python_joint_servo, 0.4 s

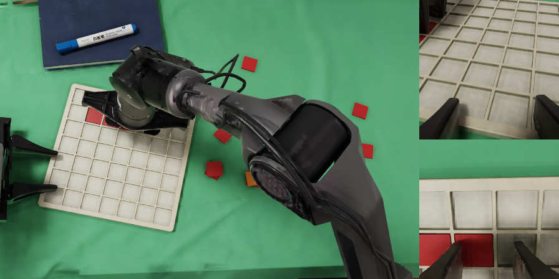R joints 47 129 -87 -4 48 63, 308 11 19, 7 6 -100, -23 -97 -7, 35. L joints 13 138 -36 98 -69 8, 227 147 16, 3 -94 -35, -100 -4 1, 50. Camera 2 -6 865, 31 -12 -94, -4 -99 11
right.servo_j([0.817, 2.255, -1.521, -0.074, 0.833, 1.091])
right.gripper.move(0.035)
left.servo_j([0.221, 2.404, -0.632, 1.704, -1.206, 0.136])
left.gripper.move(0.050)

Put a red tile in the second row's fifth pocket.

right.servo_j([0.775, 2.082, -1.332, -0.076, 0.795, 0.916])
right.gripper.move(0.034)
left.servo_j([0.226, 2.420, -0.643, 1.684, -1.091, 0.143])
